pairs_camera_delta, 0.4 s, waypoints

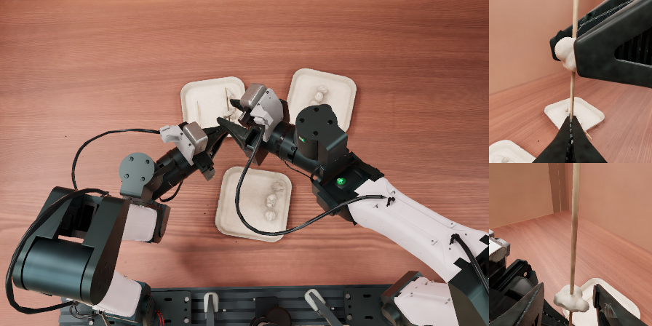R -25 -84 714, -82 -44 37, 55 -80 26, 40. L -31 -64 770, 80 -59 12, 60 75 -28, 1. Camera 894, -2 -31 -95

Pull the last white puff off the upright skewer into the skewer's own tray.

R: position x=+0 y=-2 z=+0 rotation rx=+0.2 ry=+0.0 rz=+0.1 grip=-8 | L: position x=+0 y=+0 z=+0 rotation rx=-0.1 ry=+0.0 rz=+0.0 grip=-1
